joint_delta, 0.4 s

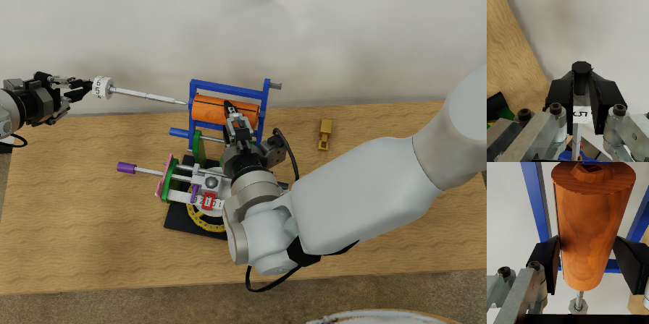R joints 46 83 -106 107 -96 36 -71, 568 49 452, 92 19 -35, -37 10 -92, 48. L joints 23 -51 -26 -80 -149 25 -64, 651 315 448, 63 -45 -63, 63 -17 76, 16. Camera 129 45 1214, 41 -3 -91, -6 -100 0

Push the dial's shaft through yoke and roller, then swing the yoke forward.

R496500497485495496509455 L500500500500500500500484
